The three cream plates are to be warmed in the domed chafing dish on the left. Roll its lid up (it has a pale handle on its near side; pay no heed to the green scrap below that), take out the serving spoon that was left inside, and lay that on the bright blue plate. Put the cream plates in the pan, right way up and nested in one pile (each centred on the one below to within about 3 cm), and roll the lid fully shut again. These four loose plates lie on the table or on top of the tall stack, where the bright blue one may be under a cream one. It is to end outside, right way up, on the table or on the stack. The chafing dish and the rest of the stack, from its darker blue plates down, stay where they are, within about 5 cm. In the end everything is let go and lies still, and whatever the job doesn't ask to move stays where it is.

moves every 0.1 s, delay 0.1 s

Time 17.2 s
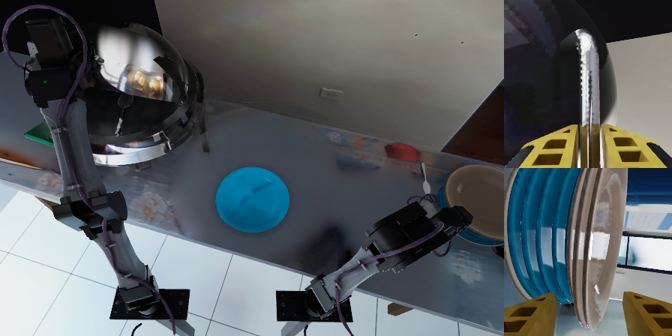C555 R658704349585527544523404514045 L397613417478532592511407535013

R517507510 L509483553523501491490
R521508513 L507487544520501492490
R516510510 L504491534515501494490
R510511506 L502494527512501495490
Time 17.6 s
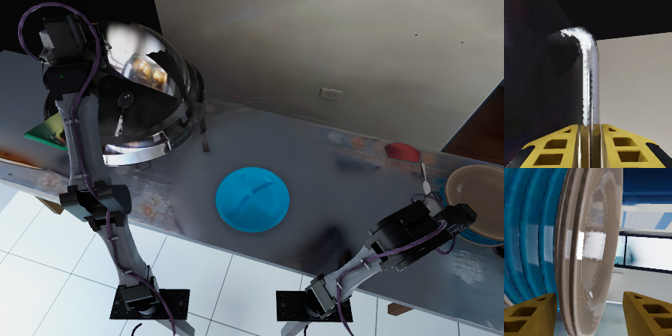C555 R662703351586525545521403512045 L400610427480520596507403522012

R506512503499500503482 L500496518509501496490
R505512503499500503482 L498498512506500496490
R505512503499500502462 L498499509505500497506
R505505503499500501471 L497499508505500497500
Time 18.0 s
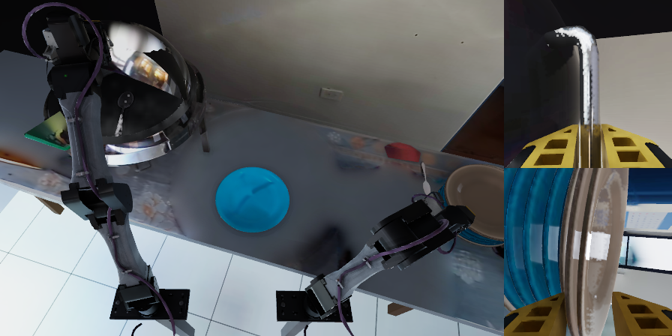C555 R662706351585527544524404513011 L401609429481518596506402520012

R503500502500500500490 L498498508505500497514
R502498501500500499494 L498497508504500497510
R502498501500500499494 L499497503503501498506
R502498501500500499494 L500496498503501498500
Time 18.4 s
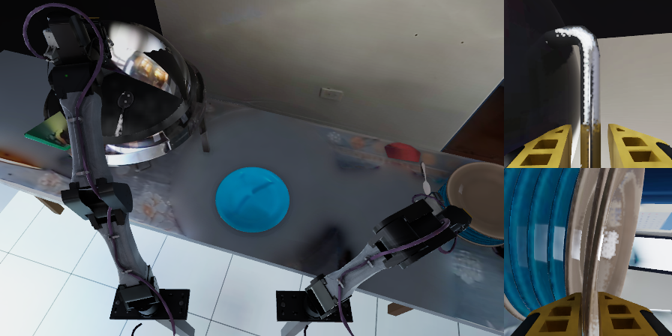C555 R663706352585528544524404514007 L401608429481516597505402518022

R501495501 L502499491501501499500
R500493500 L504496484500501499500
R500493500 L505491482
R500489499 L505490482
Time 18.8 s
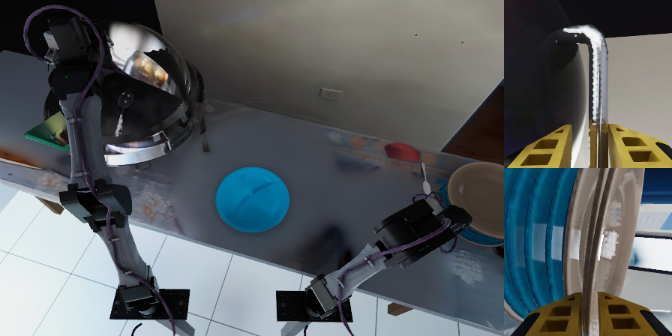C555 R663706352585528544524404514007 L401609427481518596504402519022

R500486499501500498494 L505493482
R500484499 L505493482
R499482500501500497494 L504490483
R499480500502500497494 L504490485502501500500
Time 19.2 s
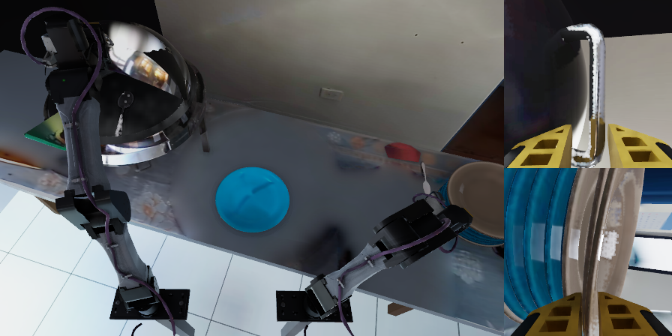C555 R663706352585528544524404514007 L402610423481520596504402521022

R499480500502500497494 L503491489
R499477499502500496494 L502492492
R499474499503500495494 L502493493
R499472499503500494494 L502493493
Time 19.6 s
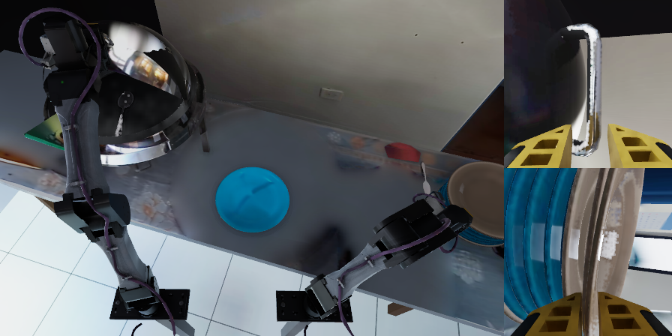C555 R663706352585528544524404514007 L403609422481519596504402521022

R499472500503500494494 L502493493
R499472500503500494494 L502493493
R499472500503500494494 L501494494
R499472499503500494494 L500495496
R499472499503500494494 L500498499
R499473499503500494494
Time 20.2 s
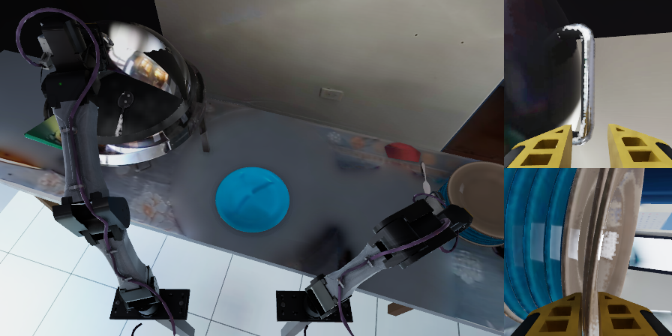C555 R663706352585529544525404514007 L403607419481519596504402520022

R500475500503500494494 L499500502
R501478500503500494494 L499497502
R501482500503500494494 L499496501
R501487501502500495494 L499496501
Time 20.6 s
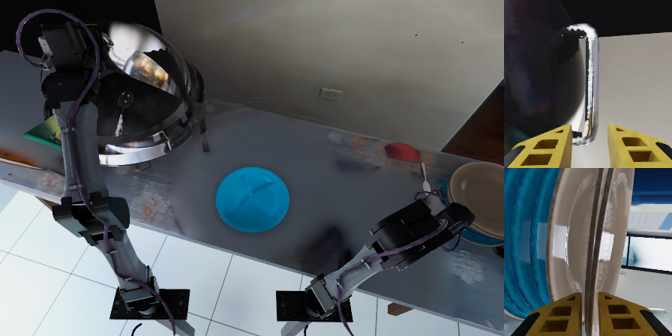C555 R663702352586527544523404513007 L403608420481519596504402520022

R501491501502500496494 L500497501
R501492501502500496494
R501493500502500497494
R501494500
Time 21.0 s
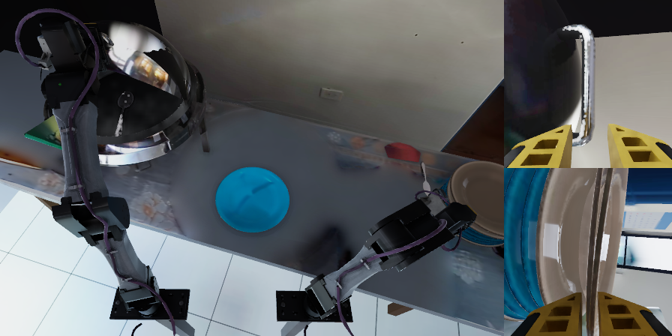C555 R663701352586525545522403512007 L403607420481518597504402519022

R501495500
R501496501
R500498501
hold
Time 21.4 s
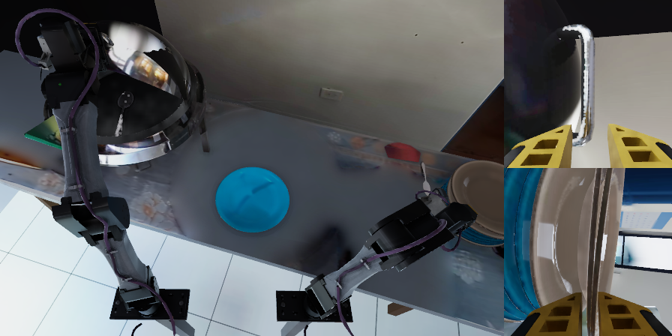C555 R663700352586523545520403512007 L403607420481518597504402519022

hold
hold
hold
hold
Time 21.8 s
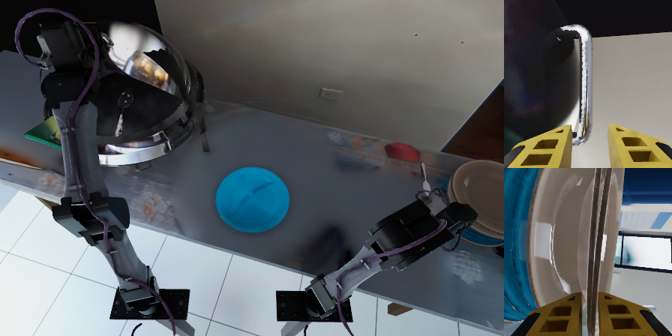C555 R663699352586523545520403511007 L403607419481517597504402518022

L500502501
L500502502
R500498500 L500502499498501502500
R499494501 L501502496497501504500
R496488507500498500494 L503505491494503508509
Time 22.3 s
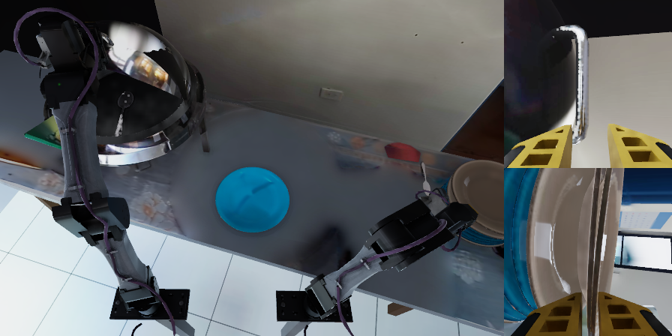C555 R663699352586523545520403511007 L403605419481516597505402517022

R492482513500496500494 L505508486491505512509
R485479524499492501494 L507511479489507517509
R478480536498488502494 L508511472487508521500
R469486550498483503494 L508514468486509523500
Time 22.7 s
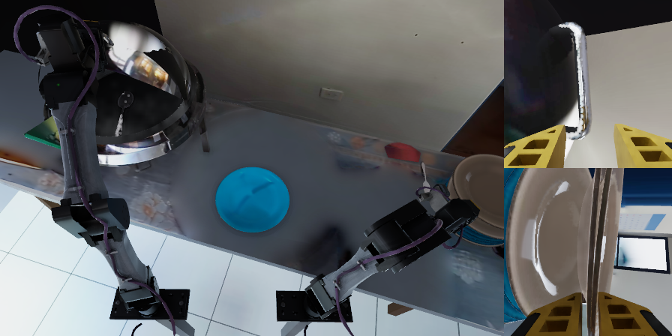C555 R660693355585520548517402511007 L404607417484519597518404522034

R464490558497479503494 L508516468486510525500
R460495561497478503494 L508525472485511525500
R458495561497477502494 L507531477484512525500
R455494559497477501494 L507534480484512525500
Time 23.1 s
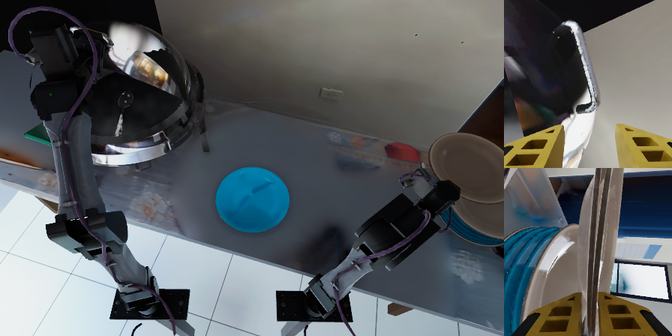C555 R647692373572523565517403514007 L406609409487524596541413527034

R454493557497477500494 L506535481485512525500
R452494555497477499494 L506536480486513525500
R450495553498477499494 L506535480487513525500
R447499550497477499494 L506533481489514525500
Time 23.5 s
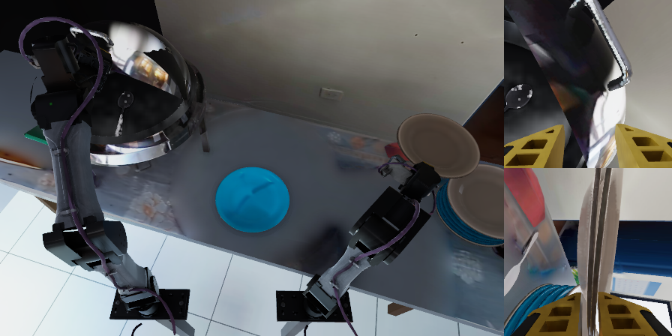C555 R632691390555523580514403518007 L406618404491532594563428531034

R445503548497477499494 L506532483490515525500
R442508546496478499494 L506532485491515525500
R441512544496478499494 L505530486493515525500
R440516541496477499494 L505529487494516525500
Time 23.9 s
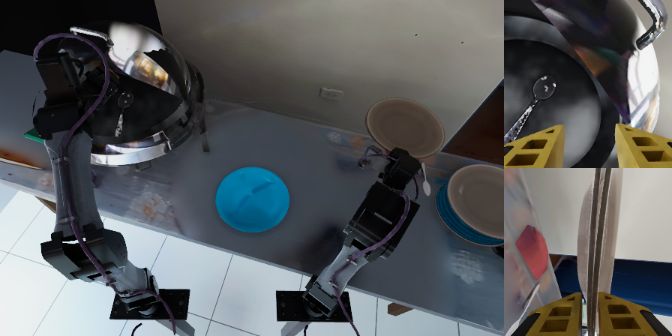C555 R613691404536522591509402520007 L407629400496540591580447527034

R440520539496477500494 L504527487495516526500
R439524537496477500494 L504525487496517526500
R437526535496478499494 L505526487496517525500
R434525532496477499494 L506525487496517525500
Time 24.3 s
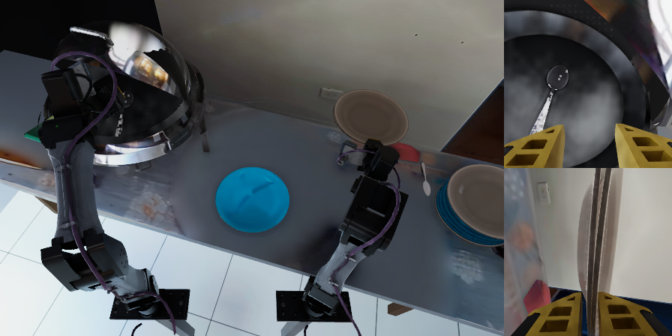C555 R593694413515524596505403523007 L408638397499545589593467517034

R433522530497477498494 L506525487496518525500
R432520527498477498494 L506523488496517523500
R432520524499477498494 L505521488497516521500
R430521520499477498494 L504516490498513516500
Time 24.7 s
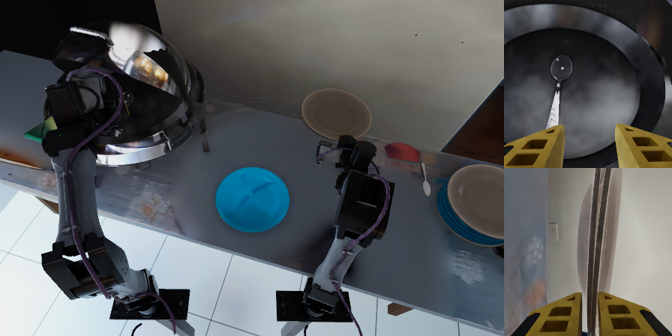C555 R572698420493525597500403525007 L409645394503549587599488504034

R429522517498476498494 L504512491498510513500
R428523513498476498494 L504507493499507508500
R428523511498476498494 L504505493499505505500
R429524507498477498494 L504505494499503503500
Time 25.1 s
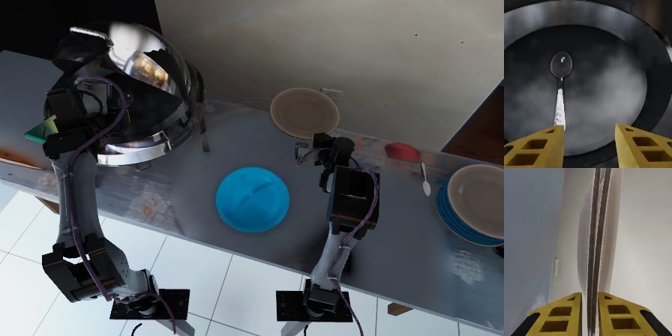C555 R549701424472524593494403524007 L409646394504550587600498497034

R430525504498478498494 L504505494499503502500
R439525502498480498494 L503505494
R447524501497482498494 L503505494
R462521502497486498494 L503504495
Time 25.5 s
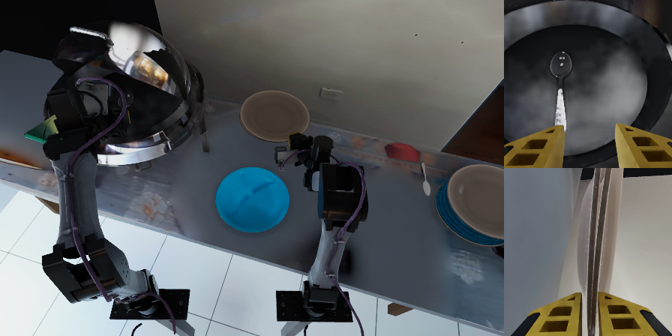C555 R529703423454524585490403522007 L409647393504550586600499496034

R473520503497490498494 L502503496
R484519503497493498494 L501503498
R490521504497495498494 L500503499
R493521504496496498494 L500502499
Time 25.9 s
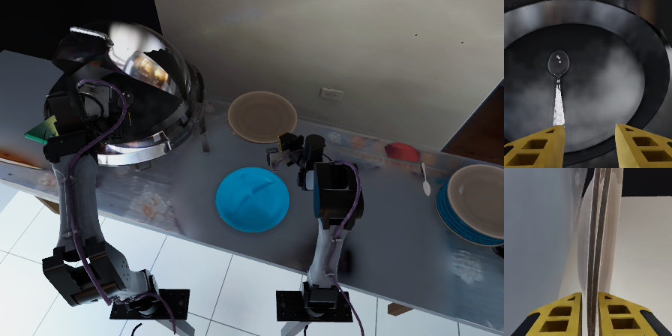C555 R524703423449523583488403520007 L410647392505550586600500494034

R493521504496496498494
R493521504496496498494
R493521504496496498494
R494520502496497498494
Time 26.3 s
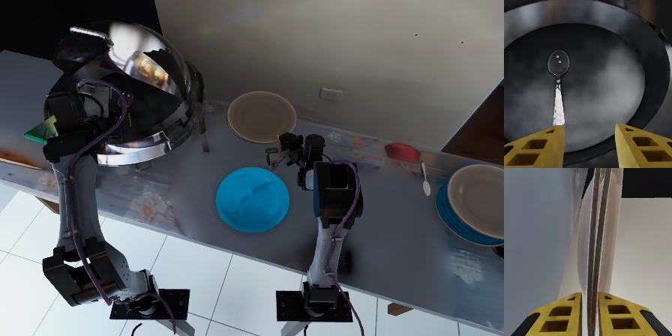C555 R524704424448523582487403520007 L410647392505550586600500494034

R495515499496498499494
R497509498497499499494
R498505499
R500503499
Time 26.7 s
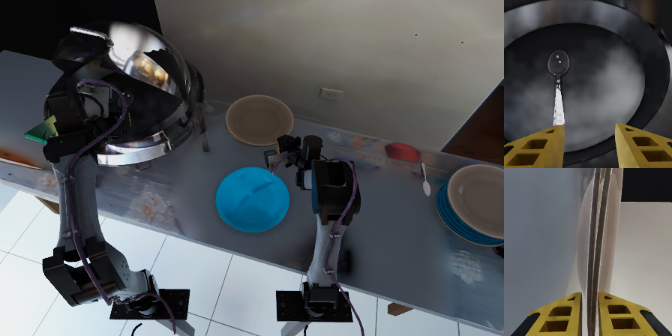C555 R522708424447525581485403521007 L410647392505550586600500494034

R501503500
R501503499
hold
hold
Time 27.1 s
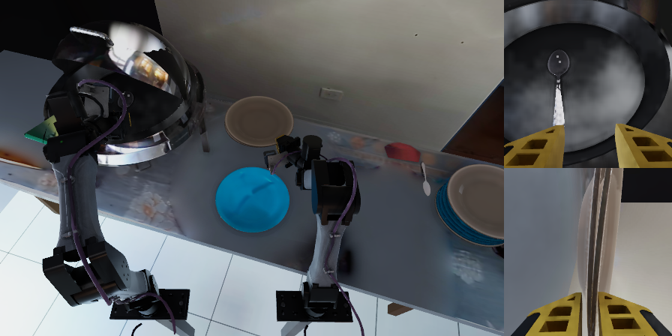C555 R522708424447527580485404522007 L410647392505550586600500494034

hold
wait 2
R501502501499500500494 L497504503500499499508
R500504501 L494506506499499499508
R499510503497500499494 L487512515498499500511
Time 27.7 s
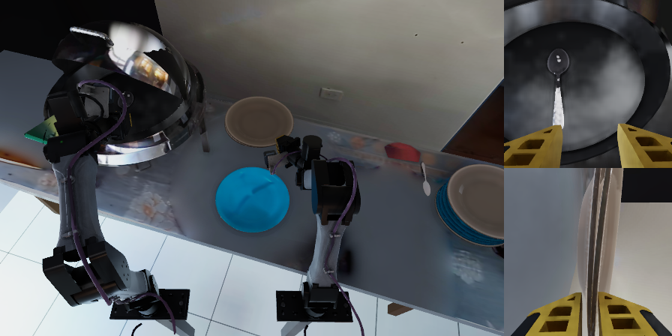C555 R522709424447527580485404523007 L409648392505551586600499495041

R499515504496500498494 L481516525498499500508
R498520504494500496494 L477521536496499500500
R498523503493500495494 L476518542498500501500
R498523502492501494507 L478510545500500503500
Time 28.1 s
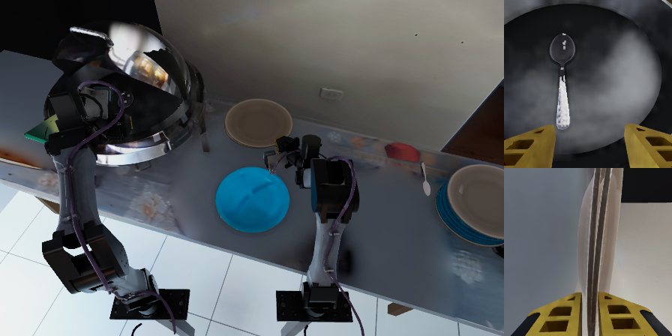C555 R522712425447531579483405526007 L404658398505558581600496497048

R500522502491501493500 L479506545501500504500
R501520502490502493514 L480507547501499504500
R502519502490502492500 L480511547499498504500
R502525499487502491508 L483516543498497504500
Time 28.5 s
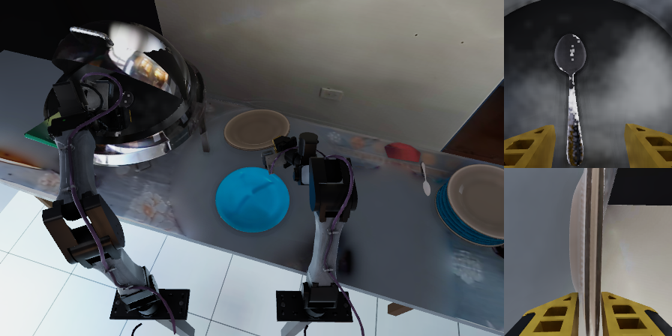C555 R521712428447534578479406527020 L399663410505561579600495498048

R502537493481502490500 L485518539497497504500
R501545490477503490508 L490519531497497503500
R502549488475503489508 L494519527497497503500
R502551487475503490511 L496516521497498502500
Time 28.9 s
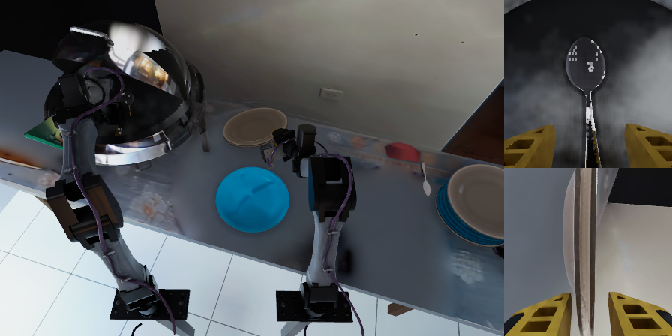C555 R520711431450541576473409531027 L396669418502565576600497500048

R503555485475503490507 L497513518498498502500
R503558484475503490509 L497507515
R504558482475503490505 L498505512
R504554482477503491505 L499504511
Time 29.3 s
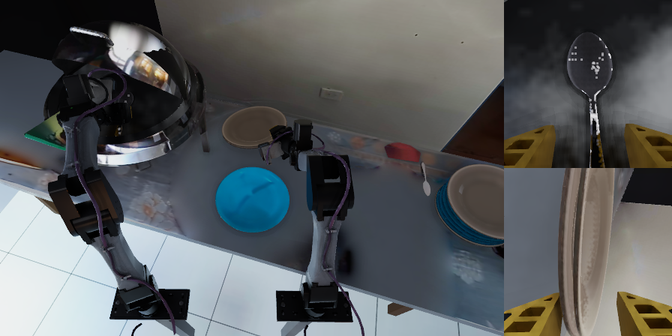C555 R519715433453550573468414539039 L395671420501566575600498501048

R504549481479502492500 L500504511
R505544481481502494500 L500505511
R505542481482502495500 L500504509
R506541479484502496500 L499503506
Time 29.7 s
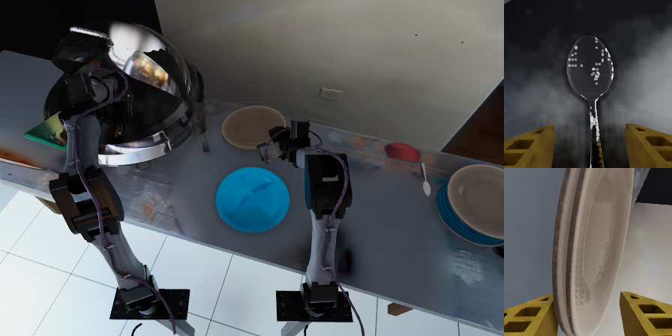C555 R519717433455555570465417543041 L395672422500566575600499501048

R507539478485502496500 L499499503
R510538473485502497500 L499497502
R513537469486502497500 L499497501
R517533462487502498500 L500498501
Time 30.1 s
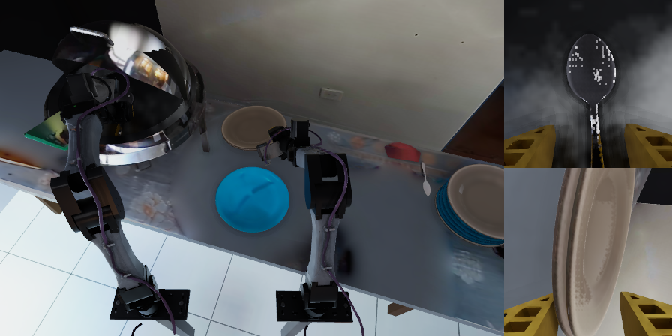C555 R519718432455556569465417544041 L395673422499567575600499502048

R520525459488502498500 L500498501
R523504460492502499500
R525485464495502500500
R529484466495504501495
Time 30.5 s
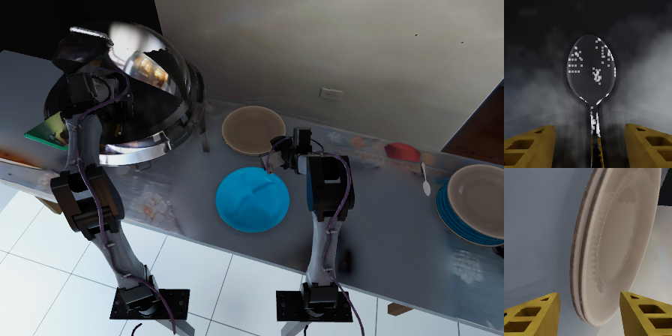C555 R522718425456558569465418546041 L395672422499566575600499502048

R532495468493505501495
R543512471490510501489
R552522473489514502491
R566524474490519503491
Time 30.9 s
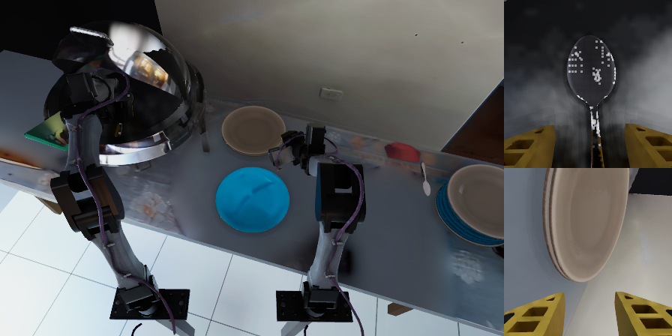C555 R533710423460553575469415543029 L395672422499566575600499502048

R574520476491523504495
R579515475493526505500
R580513474494528505500
R579514469495529505500
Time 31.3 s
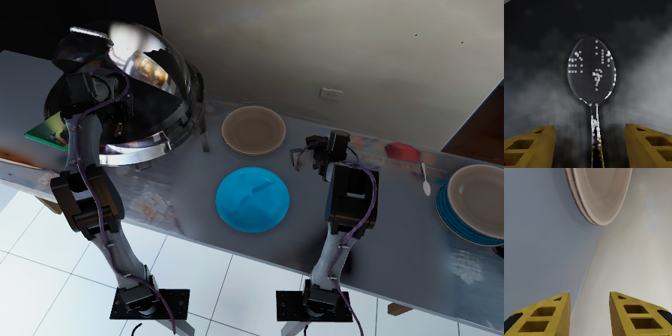C555 R557709421476549584480413545025 L395672422499566575600499502048

R578515467495529506500
R577516463495530506500
R576515460495530506500
R574515456496530506500
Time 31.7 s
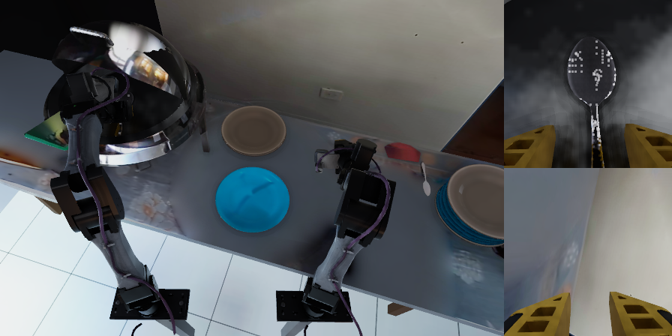C555 R581707415497544590494410543025 L395672422499566575600499502048

R572515453496530506500
R570516449496530506500
R567516447497531506500
R564516443497531506500
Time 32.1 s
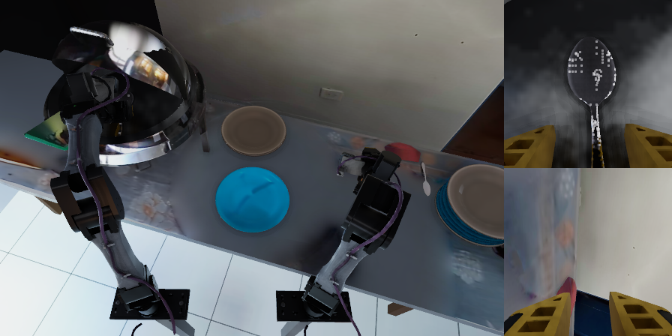C555 R604704405521538590505408538025 L395672422499566575600499502048

R562515440498531505500
R560515436498531505500
R559515434499531505500
R555515431499531505500
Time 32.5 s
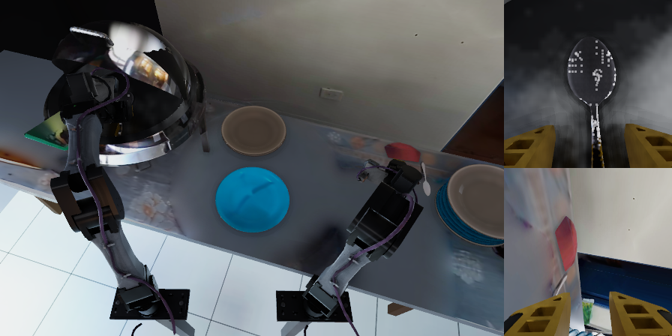C555 R624702391544533584512406531025 L395672422499566575600499502048

R552515429499531506500
R547515426499531506500
R544515425500531505500
R539516424500531505500
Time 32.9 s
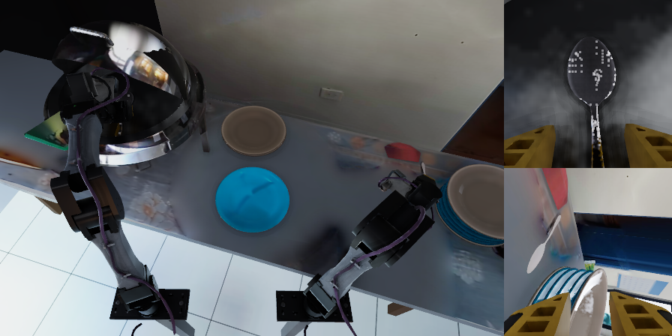C555 R641699373565527571516404522025 L395672422499566575600499502048

R536518424500530505500
R531521433499527506500
R527523443499523506500
R519529460498518507500
